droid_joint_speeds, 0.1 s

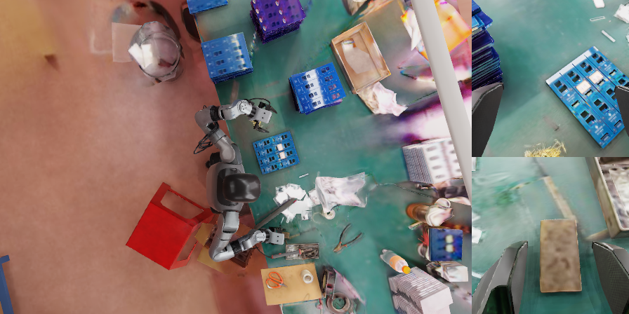R joints 9 -51 8 -30 61 24 -28, 244 -233 11, 78 -5 -62, -6 -100 0, 46. L joints 60 58 110 -32 -83 63 -47, 152 283 238, 75 -28 -59, -35 -94 1, 82. Camera 84 116 2019, -4 1 -100, 100 5 -4

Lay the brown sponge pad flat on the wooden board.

[0.01, 0.02, 0.00, -0.01, 0.02, 0.00, -0.03, 0.99, 0.00, 0.00, 0.00, 0.00, 0.00, 0.00, 0.00, 0.00]
